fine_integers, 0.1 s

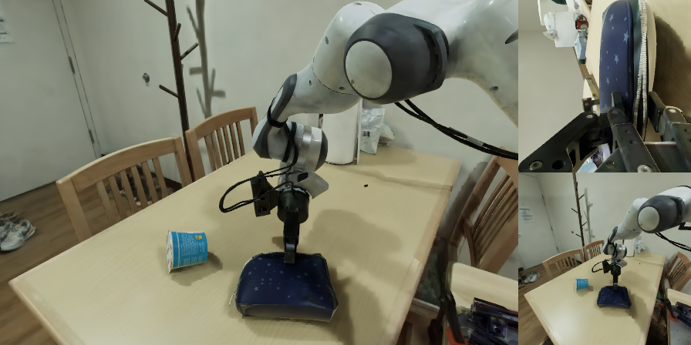R 441 -59 68, -37 86 -36, 15 -33 -93, 28. Camera 229 396 538, 47 -76 -46, -85 -52 -2
44146,-5907,6841,-19045,-3976,2629,2814

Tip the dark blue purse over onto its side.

43962,-6022,6672,-19183,-3923,2720,0
